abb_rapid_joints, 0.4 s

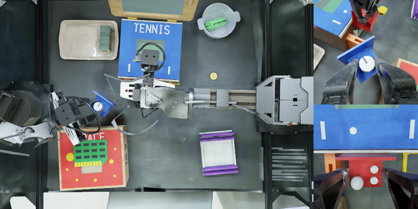R joints -3 27 -19 -10 79 95, 59 24 137, 18 2 -98, -8 -100 -3, 52. L joints -27 -33 57 59 47 -88, 3 174 189, 35 -71 -62, -90 -44 0, 25. Camera -10 6 886, 3 -2 -100, -1 -100 2
T_ROB_R: MoveAbsJ [-3.3,27.3,-18.9,-10.3,79.5,94.5], vmax, fine, tool0;
T_ROB_R: g_MoveTo 51.9;
T_ROB_L: MoveAbsJ [-26.7,-32.6,56.6,58.9,46.7,-88.2], vmax, fine, tool0;
T_ROB_L: g_MoveTo 25.4;

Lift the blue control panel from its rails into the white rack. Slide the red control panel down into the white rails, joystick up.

T_ROB_R: MoveAbsJ [-3.2,27.4,-18.2,-10.5,79.3,94.6], vmax, fine, tool0;
T_ROB_R: g_MoveTo 38.4;
T_ROB_L: g_MoveTo 12.2;
